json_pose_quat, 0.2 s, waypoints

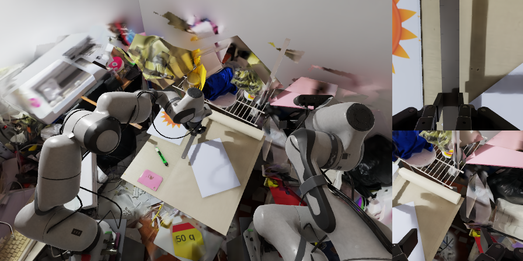R 348 -451 406, 49 -2 -87, -2 -100 1, 88. L 526 -67 59, 1 -1 -100, -38 -93 1, 25. Camera -112 -42 1116, 53 -3 -85, -2 -100 2
{"right": {"position": [0.348, -0.451, 0.406], "rotation": [0.006, 0.967, -0.011, 0.254], "gripper": 0.088}, "left": {"position": [0.526, -0.067, 0.059], "rotation": [0.004, 0.981, -0.192, 0.005], "gripper": 0.025}}

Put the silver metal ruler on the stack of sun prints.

{"left": {"position": [0.577, -0.041, 0.056], "rotation": [-0.003, 0.980, -0.199, -0.004], "gripper": 0.000}}
